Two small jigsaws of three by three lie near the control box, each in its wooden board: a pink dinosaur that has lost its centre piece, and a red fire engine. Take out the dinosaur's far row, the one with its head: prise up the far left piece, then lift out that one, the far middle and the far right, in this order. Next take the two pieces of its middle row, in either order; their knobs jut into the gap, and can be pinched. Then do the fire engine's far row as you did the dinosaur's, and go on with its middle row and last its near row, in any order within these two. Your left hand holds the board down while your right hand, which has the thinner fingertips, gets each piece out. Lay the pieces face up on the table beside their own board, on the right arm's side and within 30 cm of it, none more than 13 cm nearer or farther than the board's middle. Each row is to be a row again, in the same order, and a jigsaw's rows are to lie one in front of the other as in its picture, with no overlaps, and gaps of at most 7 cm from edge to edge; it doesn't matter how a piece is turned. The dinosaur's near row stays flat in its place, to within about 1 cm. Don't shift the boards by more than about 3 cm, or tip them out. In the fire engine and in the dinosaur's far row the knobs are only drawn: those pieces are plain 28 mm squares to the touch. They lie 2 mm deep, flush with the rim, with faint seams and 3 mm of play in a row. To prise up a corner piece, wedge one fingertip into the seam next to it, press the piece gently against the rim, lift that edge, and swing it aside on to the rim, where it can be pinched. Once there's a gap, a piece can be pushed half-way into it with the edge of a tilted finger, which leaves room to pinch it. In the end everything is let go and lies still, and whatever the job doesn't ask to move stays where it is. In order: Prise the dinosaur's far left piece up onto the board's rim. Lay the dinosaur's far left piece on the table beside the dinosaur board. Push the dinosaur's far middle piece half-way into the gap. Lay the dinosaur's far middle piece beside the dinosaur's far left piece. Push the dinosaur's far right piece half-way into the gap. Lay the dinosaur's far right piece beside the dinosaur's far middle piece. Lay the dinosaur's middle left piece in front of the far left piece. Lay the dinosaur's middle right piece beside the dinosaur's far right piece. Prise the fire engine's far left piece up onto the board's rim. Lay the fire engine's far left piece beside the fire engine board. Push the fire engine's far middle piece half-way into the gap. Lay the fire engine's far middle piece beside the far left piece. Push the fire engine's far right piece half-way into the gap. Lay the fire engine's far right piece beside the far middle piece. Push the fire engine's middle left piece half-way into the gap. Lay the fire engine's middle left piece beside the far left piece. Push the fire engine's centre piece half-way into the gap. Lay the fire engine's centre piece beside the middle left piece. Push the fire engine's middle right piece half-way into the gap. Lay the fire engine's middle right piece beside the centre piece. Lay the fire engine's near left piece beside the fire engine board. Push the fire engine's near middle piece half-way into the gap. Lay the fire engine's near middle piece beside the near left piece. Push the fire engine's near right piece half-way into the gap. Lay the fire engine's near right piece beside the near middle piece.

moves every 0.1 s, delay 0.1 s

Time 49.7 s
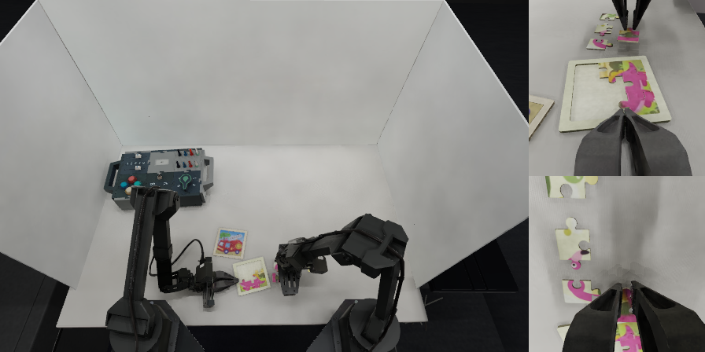C555 R524744320499600500505500400006 L486746319592536515516500401000

R518504496500503499495 L497517501498499506500
R515503495 L497517500498500506500
R511505495 L496517500498499506500
R509507496 L496517500498499505500
R508507496 L496517500498499506500
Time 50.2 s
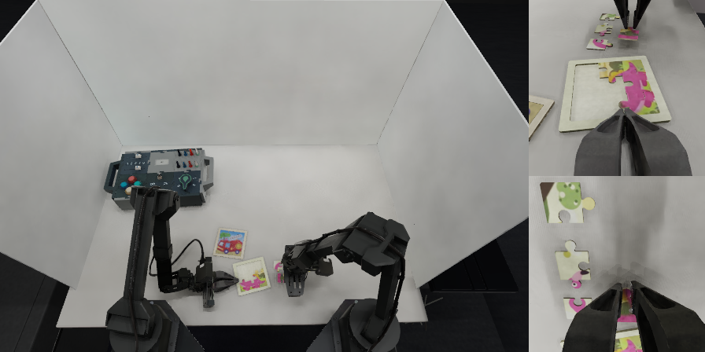C555 R528746320499600501503501400006 L486746319592536515516500401000

R509508495498501498495 L497517501498499506500
R509510495498502498495 L497517500498500506500
R508508495 L496517500498499506500
R507505496 L496517500498499505500
R507503496 L496517500498499506500
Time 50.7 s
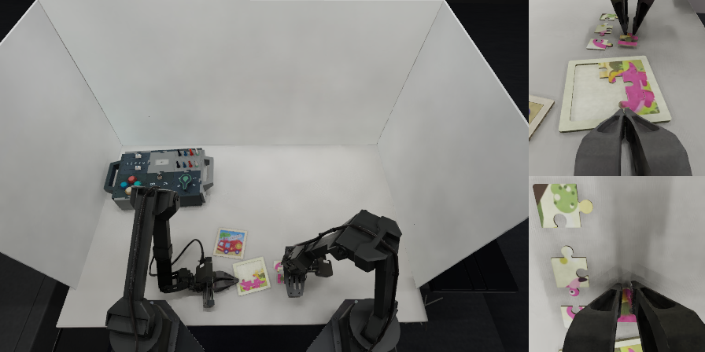C555 R528748320499600501502501400006 L486746319592536515516500401000

R507503495 L497517501498499506500
R507502496 L497517500498500506500
R507502495 L496517500498499506500
R507502496 L496517500498499506500
R505501497 L496517500498499506500
R503501498 L496517500498499506500
